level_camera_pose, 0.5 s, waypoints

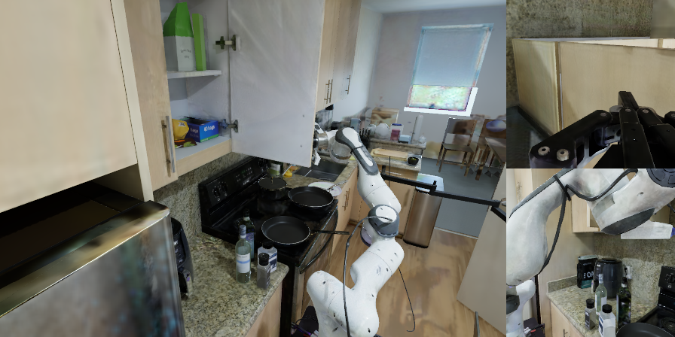R 134 388 1257, -98 8 -17, 17 0 -98, 0. Camera 1021, 0 37 93, 100 0 0
R534597564402508483517500402000

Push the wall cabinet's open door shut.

R525599553403510480520499402000
